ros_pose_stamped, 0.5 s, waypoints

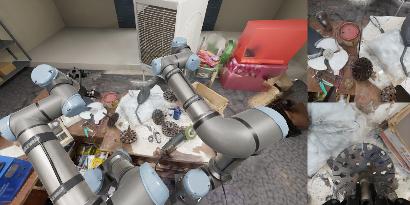R 540 -178 344, 0 0 -100, 0 -100 0, 16. L 375 312 419, 48 -1 -88, -2 -100 1, 87. Camera -126 -59 955, 65 2 -76, 1 -100 -1
right_pose: {position: {x: 0.5399, y: -0.1778, z: 0.3442}, orientation: {x: 1.000, y: -0.001, z: 0.002, w: 0.002}}
right_gripper: {position: 0.0164}
left_pose: {position: {x: 0.3753, y: 0.3117, z: 0.4189}, orientation: {x: 0.968, y: -0.008, z: 0.250, w: 0.005}}
left_gripper: {position: 0.0871}

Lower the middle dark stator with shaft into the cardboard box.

right_pose: {position: {x: 0.6263, y: -0.3758, z: 0.3319}, orientation: {x: 1.000, y: -0.001, z: -0.001, w: 0.003}}
right_gripper: {position: 0.0002}
